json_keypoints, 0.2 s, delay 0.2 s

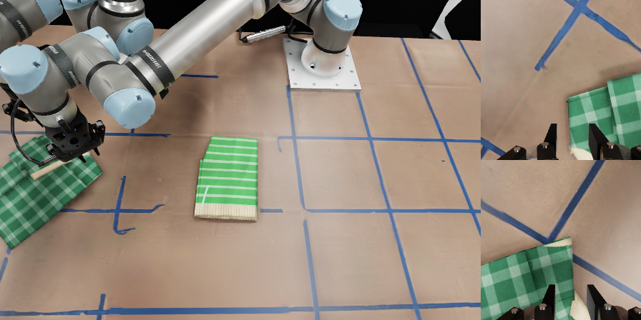R 328 -445 90, 0 0 -100, -52 85 0, 32. L 430 -321 83, -3 2 -100, 56 -83 -3, 32. Camera 860 6 810, -50 7 -86, 3 100 7
{"right": {"points": [328.0, -445.9, 209.8, 341.6, -467.5, 89.8, 314.6, -423.3, 89.9]}, "left": {"points": [433.3, -322.9, 202.8, 444.4, -342.1, 82.1, 415.4, -299.2, 83.7]}}

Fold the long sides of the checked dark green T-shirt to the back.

{"right": {"points": [328.1, -445.7, 209.8, 341.7, -467.3, 89.7, 314.9, -423.2, 89.9]}, "left": {"points": [415.4, -336.7, 206.6, 431.5, -356.5, 86.5, 398.7, -316.2, 86.8]}}
